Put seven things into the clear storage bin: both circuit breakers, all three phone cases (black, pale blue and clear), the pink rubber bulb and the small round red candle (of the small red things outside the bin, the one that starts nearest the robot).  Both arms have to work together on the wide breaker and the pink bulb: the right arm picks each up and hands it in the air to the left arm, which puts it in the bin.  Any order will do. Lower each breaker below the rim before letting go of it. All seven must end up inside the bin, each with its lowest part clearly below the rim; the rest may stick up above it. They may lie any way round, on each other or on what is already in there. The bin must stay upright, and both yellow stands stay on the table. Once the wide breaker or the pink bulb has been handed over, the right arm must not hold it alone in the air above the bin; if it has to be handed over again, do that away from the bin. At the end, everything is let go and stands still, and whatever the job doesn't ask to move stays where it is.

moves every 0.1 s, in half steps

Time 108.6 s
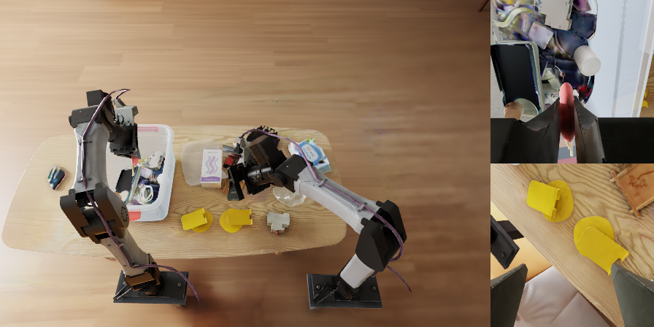C558 R495698346435573521568545558085 L409691378513592538599487497011

R555532465505468487500 L419584517489494522490
R539522470504474493500 L437572509486494516490
R539522470506472491500 L443576506486494517490
R544524466506470489500 L443584510490494520490
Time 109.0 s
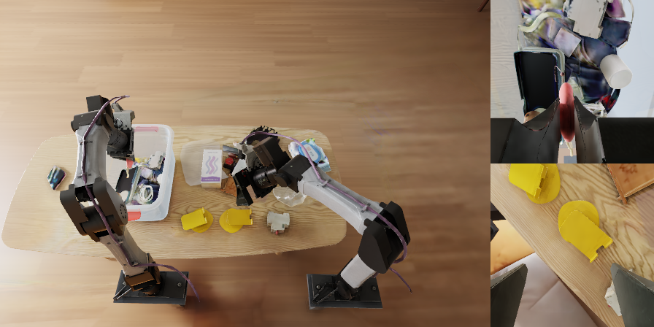C558 R501701344438577516564537567085 L401699381504593537600496499011

R553532464505468487500 L435598509487494524490
R561538464508462483500 L445604500485492523490
R567544463510458480500 L454604496485492523490
R571548464513454478500 L467578493486494516490
